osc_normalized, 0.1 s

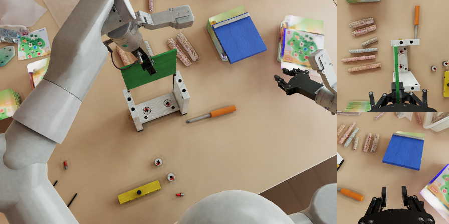R 388 -389 194, 78 31 -55, 37 -93 0, 29. L 499 -8 338, 1 -26 -97, -100 -4 0, 5. Camera 130 64 1126, 27 -9 -96, -32 -95 0

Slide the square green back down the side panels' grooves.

[0.000, 0.000, 0.000, 0.000, 0.000, 0.000, 0.18, -0.003, -0.001, -0.017, 0.000, 0.000, 0.000, 1.00]
